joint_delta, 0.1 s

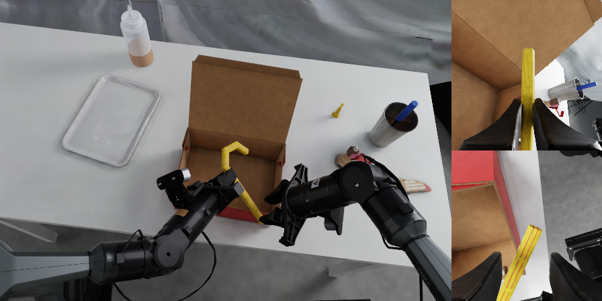R joints 17 80 -53 35 62 114, 189 -81 178, -6 53 -85, -97 15 16, 39. L joints -74 78 -39 -88 -40 5, 239 14 200, 83 -41 -39, 6 -62 78, 10. Camera -2 14 851, 42 2 -91, 14 -99 5

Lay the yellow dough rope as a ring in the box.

R502499506500503506501 L500500500500500500490
